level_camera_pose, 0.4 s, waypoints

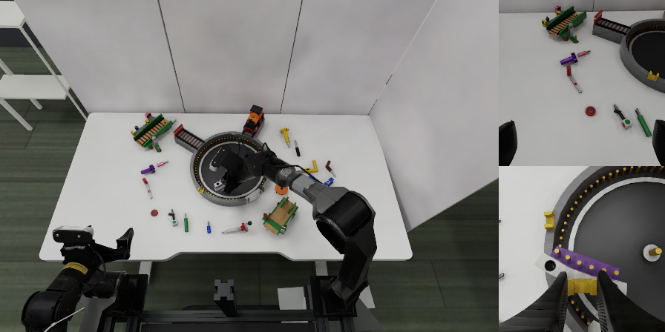R -51 809 428, -47 85 23, 46 2 89, 21. L -332 713 220, 7 56 82, 100 -4 -5, 99. Camera 939, 2 86 51, 100 -3 0
R487702357453585523546502589021 L417678305507556582600496495099

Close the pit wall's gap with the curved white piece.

R510706355456585530555499583000
